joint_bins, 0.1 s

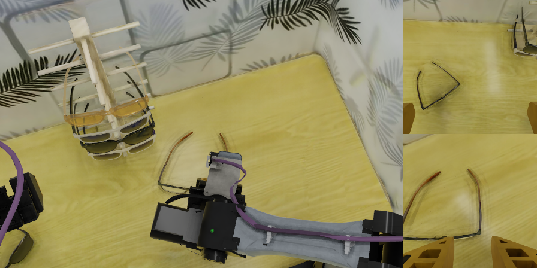R joints 59 83 55 -57 40 85, 219 -67 124, 59 -27 -76, -45 -89 -3, 27. L joints 13 76 97 -83 5 10, 269 280 315, 48 2 -88, 4 -100 -1, 93. Camera 43 26 1056, 29 -10 -95, -32 -95 0

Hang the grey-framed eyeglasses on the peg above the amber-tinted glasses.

128 128 128 128 128 129 77 128 128 128 128 128 128 255
